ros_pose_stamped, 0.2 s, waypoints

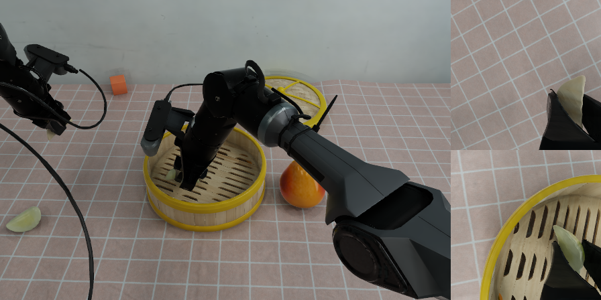R 470 84 54, 21 38 -90, 97 -18 15, 26. L 557 329 91, 34 -8 -94, -50 -86 -11, 24. Camera 5 12 532, 74 0 -68, -1 -100 -1
right_pose: {position: {x: 0.4702, y: 0.0841, z: 0.0541}, orientation: {x: -0.739, y: -0.636, z: -0.207, w: 0.079}}
right_gripper: {position: 0.0258}
left_pose: {position: {x: 0.5572, y: 0.3295, z: 0.0910}, orientation: {x: -0.949, y: 0.262, z: -0.176, w: 0.007}}
left_gripper: {position: 0.0239}

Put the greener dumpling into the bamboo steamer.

right_pose: {position: {x: 0.4734, y: 0.0926, z: 0.0501}, orientation: {x: -0.735, y: -0.636, z: -0.222, w: 0.079}}
right_gripper: {position: 0.0489}
left_pose: {position: {x: 0.5567, y: 0.3295, z: 0.0908}, orientation: {x: -0.948, y: 0.263, z: -0.178, w: 0.009}}
left_gripper: {position: 0.0184}
